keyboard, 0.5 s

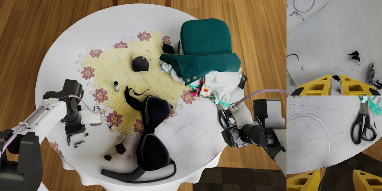R 308 751 239, -16 92 37, 92 0 39, 38. L -243 870 293, 1 100 0, 25 0 -97, 8. Camera 904, 1 90 45, 100 -1 0

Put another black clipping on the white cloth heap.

L> d1 f11 w1 x5
